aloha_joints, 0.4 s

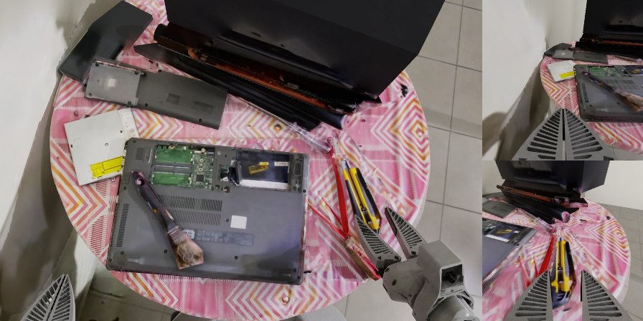R joints -71 -15 -7 -102 20 -63 -3, 447 -207 27, 76 12 -64, 15 -99 0, 54. L joints 82 22 -13 -118 -11 67 -21, 385 340 86, 80 -12 -59, -15 -99 -1, 0. Base. Camera 382 107 770, 26 -10 -96, -10 -99 7
[1.435, 0.391, -0.219, -2.051, -0.187, 1.173, -0.360, 0.00, -1.231, -0.259, -0.120, -1.779, 0.345, -1.095, -0.059, 0.45, 0.000, 0.000, 0.000]

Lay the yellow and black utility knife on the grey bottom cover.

[1.434, 0.391, -0.219, -2.050, -0.187, 1.173, -0.360, 0.00, -1.238, -0.260, -0.124, -1.763, 0.341, -1.071, -0.055, 0.40, 0.000, 0.000, 0.000]
